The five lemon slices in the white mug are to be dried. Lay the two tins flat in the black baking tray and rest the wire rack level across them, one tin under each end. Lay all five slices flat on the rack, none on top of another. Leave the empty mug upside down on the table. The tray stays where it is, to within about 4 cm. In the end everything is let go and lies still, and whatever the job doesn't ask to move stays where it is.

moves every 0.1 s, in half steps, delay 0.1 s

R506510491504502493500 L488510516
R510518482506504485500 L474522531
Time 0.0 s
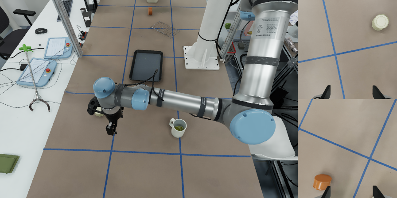C555 R478707715499600491463508593088 L462698344502600500525499597088

R521536462511508468500 L447546564
R530552441517510453500 L423566593
R541570421522514437500 L399586621
R552584407528518424500 L384600642
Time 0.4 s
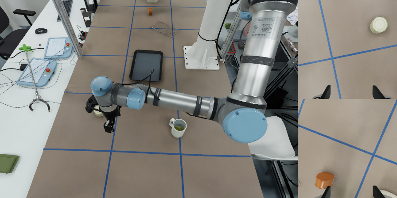C555 R480711711510599495467508594088 L457703350502600500525499597088

R558592398531520417500 L375610654
R561594395532522413500 L369614663500500502500
R556586400529520418500 L368616665
R552576407527518426500 L366618666
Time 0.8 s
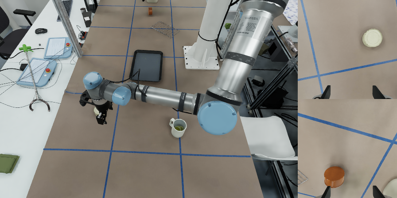C555 R486723700542591504477506597088 L442716367502600500525500597088

R542560423522514439500 L376610656
R535548438517510451500 L385602646
R522532458511508468500 L407582620502500502500
R514520473507504479500 L424566600
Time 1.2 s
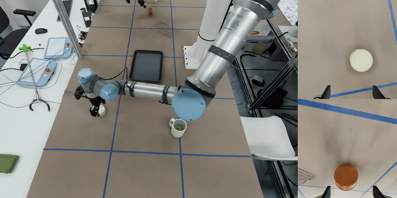C555 R491730691563577509484502599088 L429728384501600500525500597088

R507510485505502489500 L450544569
R504504493 L468528542
R501502496 L482516525
L491508512
